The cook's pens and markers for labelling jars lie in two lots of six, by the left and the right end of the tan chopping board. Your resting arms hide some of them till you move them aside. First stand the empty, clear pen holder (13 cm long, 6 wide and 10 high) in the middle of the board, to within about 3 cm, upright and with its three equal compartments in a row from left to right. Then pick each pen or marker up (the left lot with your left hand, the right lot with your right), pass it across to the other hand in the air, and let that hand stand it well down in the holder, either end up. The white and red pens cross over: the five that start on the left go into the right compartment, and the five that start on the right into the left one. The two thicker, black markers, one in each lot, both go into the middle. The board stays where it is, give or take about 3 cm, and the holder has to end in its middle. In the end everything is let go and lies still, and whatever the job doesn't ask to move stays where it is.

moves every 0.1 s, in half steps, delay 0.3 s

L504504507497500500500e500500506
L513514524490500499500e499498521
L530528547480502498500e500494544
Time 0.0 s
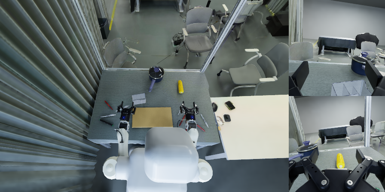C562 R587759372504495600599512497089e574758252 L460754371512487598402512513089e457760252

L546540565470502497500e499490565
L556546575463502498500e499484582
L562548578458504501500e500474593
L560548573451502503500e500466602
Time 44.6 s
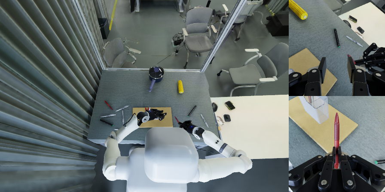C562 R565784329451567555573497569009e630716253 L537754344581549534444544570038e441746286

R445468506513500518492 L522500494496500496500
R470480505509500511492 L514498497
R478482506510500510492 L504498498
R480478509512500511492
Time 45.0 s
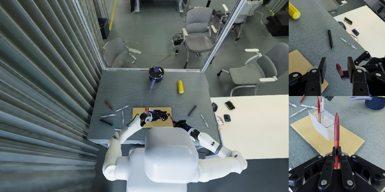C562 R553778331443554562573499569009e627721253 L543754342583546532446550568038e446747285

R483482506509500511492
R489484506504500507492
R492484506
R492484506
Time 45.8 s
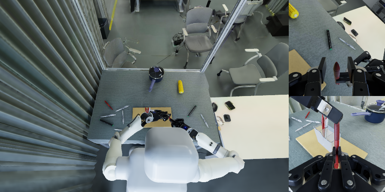C562 R546770333438543566573500569009e626724253 L544754341583546531447551568038e447747285

R496488507
R497494503 L500500500500500500462
L500500500500500500462
L500500500500500500476
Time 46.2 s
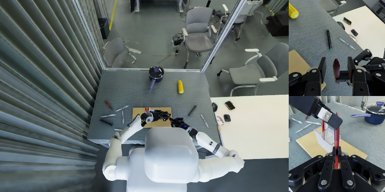C562 R545768334438543566573500569009e626724254 L544754341583546531447551568038e447747285

L500500500500500500492
L500500500500500500492
L500500500500500500492
hold
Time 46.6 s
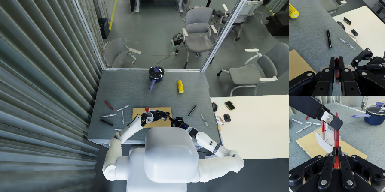C562 R545768334438542566573500569009e625724254 L544754342583546531446550568009e447747285

hold
hold
hold
R500500500500500500526
R500500500500500500526
R500500500500500500520
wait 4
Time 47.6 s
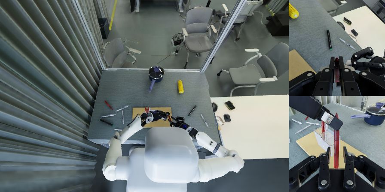C562 R545768334438542566573500569033e626724254 L544754342583546531446550568009e447747286

R511494491499502499500 L487494505501500501492
R524490481496502496500 L473488511504500504492
R546500480491504495500 L462482517507500507492
R562508487488508492500 L461480518509500511492
R568516495488508492500 L461478518509500511492
R566522500488506492500 L460478519510500510492
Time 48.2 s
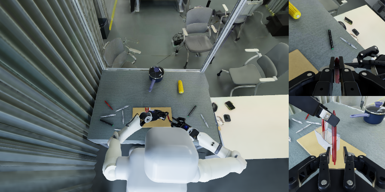C562 R548766332439544566574501568033e628721253 L541753342582547532446548569009e445746286

R568526504488508492500 L458480518510498510492
R567524505488508492500 L458480518510500510492
R567526505488508492500 L458480518509500511492
R567526508488508492500 L458482518509500511492
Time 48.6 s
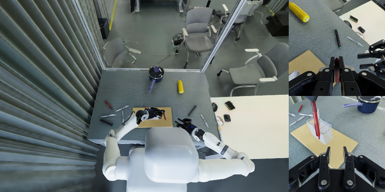C562 R561770331445553565577503564033e632714250 L533749345579551534443540572009e439743289

R567526508488506492500 L458482518510500510492
R565524510488506492500 L458484518510500510492
R565524510488508492500 L458486518510500510492
R565522510490508493500 L457488520509500511492
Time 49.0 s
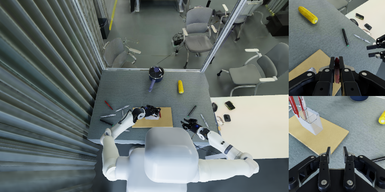C562 R574775332451561562580504559033e633710249 L525746348575555537440531574009e433739291

R567524508490508493500 L455490518509498511492
R567524508488508492500 L455492518510498510492
R564524508488508492500 L457500517510500510492
R564522508488508492500 L455506518509500511492
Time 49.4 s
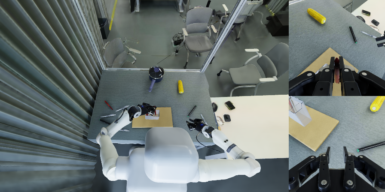C562 R587781334457568559584505555033e634708250 L516744351571558540439522576009e428735291

R564524508488508492500 L464520515509500511492
R563524510490508493500e495518506 L472530512509500511492
R561524508489506495500e492520509 L485544505503500506492
R562526507489508495500 L492548503
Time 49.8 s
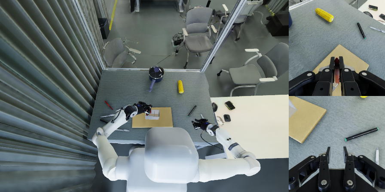C562 R601786335465576555587504549033e634708251 L508744354566560544438512577009e422733290

R563524510490508493500 L496550499
R563524510490508493500 L497548497
R563526510488508492500 L500548497
R561526508488506492500 L500550497
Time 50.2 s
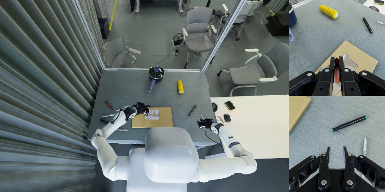C562 R614791336471581550589504545033e632711253 L505752356565561546437508578009e421734288

R555526508490506493500 L501550496
R550526509490508493500 L501546496
R529516508493504496500 L500530497
R521514506494504497500 L500528497
